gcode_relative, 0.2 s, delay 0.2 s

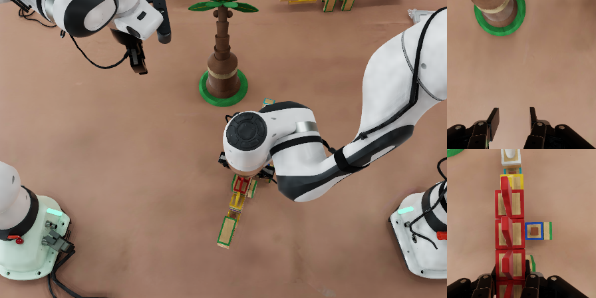R 100 -48 124, 16 -5 -99, -32 -95 0, 32. L 337 216 264, 0 0 -100, -98 -20 0, 42. Camera -236 -6 1048, 40 2 -92, 0 -100 -2

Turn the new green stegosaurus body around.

T1 G91 G1 X-0.5 Y-1.8 Z0.4 A0.0 B0.0 C0.0 S0.1
T2 G91 G1 X0.0 Y0.0 Z0.0 A0.0 B0.0 C0.0 S42.1
